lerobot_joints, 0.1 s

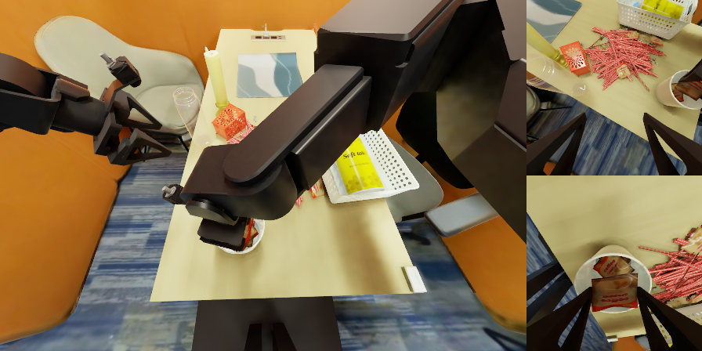R joints -88 -6 107 -126 -96 -56 68, 313 71 106, 1 -1 -100, 97 -24 1, 63. L joints 67 -75 -73 119 82 -18 -50, 464 226 187, 29 -55 -79, -88 -47 1, 82. Torso joints 120. Base. Camera 221 24 444, 51 -2 -86, -2 -100 1
{"right_j1.pos": -88.1, "right_j2.pos": -5.8, "right_j3.pos": 107.4, "right_j4.pos": -126.1, "right_j5.pos": -96.4, "right_j6.pos": -55.7, "right_j7.pos": 68.2, "right_grip.pos": 63, "left_j1.pos": 67.3, "left_j2.pos": -74.7, "left_j3.pos": -73.3, "left_j4.pos": 119.3, "left_j5.pos": 82.0, "left_j6.pos": -18.0, "left_j7.pos": -50.1, "left_grip.pos": 82, "t1.pos": 119.9, "forward.pos": 0.0, "left.pos": 0.0, "turn_left.pos": 0.0}

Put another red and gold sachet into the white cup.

{"right_j1.pos": -87.4, "right_j2.pos": -5.8, "right_j3.pos": 108.3, "right_j4.pos": -125.7, "right_j5.pos": -96.0, "right_j6.pos": -55.4, "right_j7.pos": 67.7, "right_grip.pos": 61, "left_j1.pos": 67.3, "left_j2.pos": -74.7, "left_j3.pos": -73.3, "left_j4.pos": 119.3, "left_j5.pos": 82.0, "left_j6.pos": -18.0, "left_j7.pos": -50.1, "left_grip.pos": 82, "t1.pos": 119.9, "forward.pos": 0.0, "left.pos": 0.0, "turn_left.pos": 0.0}
